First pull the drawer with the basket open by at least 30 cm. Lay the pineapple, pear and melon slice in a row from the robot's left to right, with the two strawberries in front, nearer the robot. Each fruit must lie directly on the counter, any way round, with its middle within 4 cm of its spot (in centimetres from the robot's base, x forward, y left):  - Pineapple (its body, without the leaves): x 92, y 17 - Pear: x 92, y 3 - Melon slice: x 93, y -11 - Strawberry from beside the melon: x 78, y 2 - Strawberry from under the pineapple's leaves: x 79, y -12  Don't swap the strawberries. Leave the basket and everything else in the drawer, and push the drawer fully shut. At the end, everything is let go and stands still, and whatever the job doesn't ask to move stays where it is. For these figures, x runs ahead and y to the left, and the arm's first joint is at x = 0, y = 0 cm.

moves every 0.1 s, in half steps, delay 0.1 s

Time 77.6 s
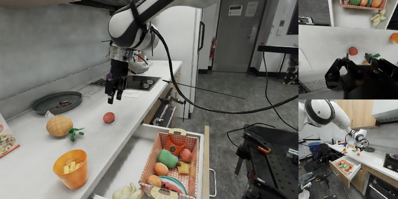C526 R463565386475596485472478406067e579466344

R582512420491502490500
R575514421492502492500
R572510422493504495500
R575508417493504497500
R562504431494504499500
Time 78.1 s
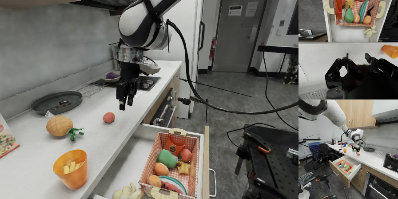C526 R476568374483597480472476407067e586457339

R563502429494504499500
R565502428494504498500
R570504421493504497500
R557502433494506499500
R559508434494506499500
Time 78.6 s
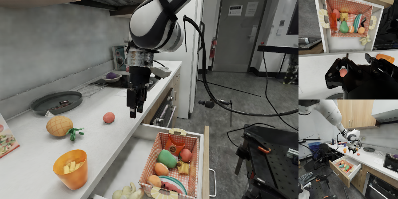C526 R487570362487596476472473408067e593452335

R561512433494506499500
R568518427494504498500
R557514437496504498500
R556520439496504498500
R558528440494506499500
